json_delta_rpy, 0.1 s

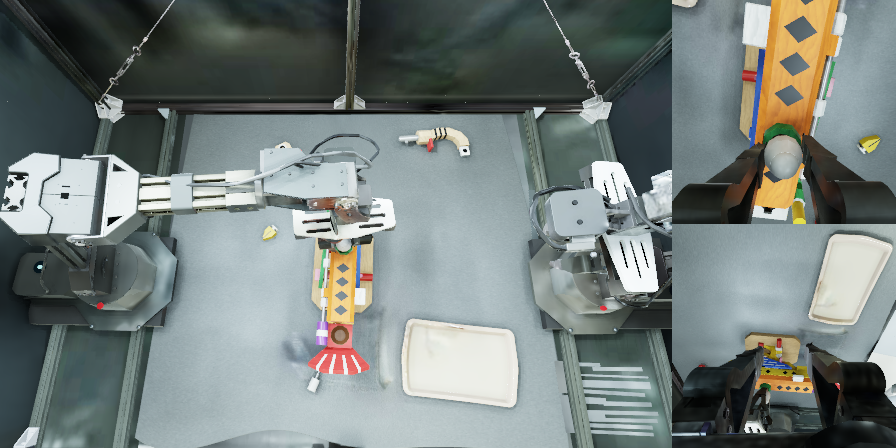R -5 -262 317, 1 30 -95, -100 -4 -3, 35. L 37 20 180, -1 0 -100, -11 99 0, 23. Camera -146 29 828, 32 1 -95, 1 -100 0

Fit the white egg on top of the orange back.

{"right": {"grip": 0.60}, "left": {"position": {"x": -0.5, "y": 0.0, "z": -0.1}, "rotation": {"roll": 0.0, "pitch": 0.0, "yaw": -12.0}, "grip": 0.34}}
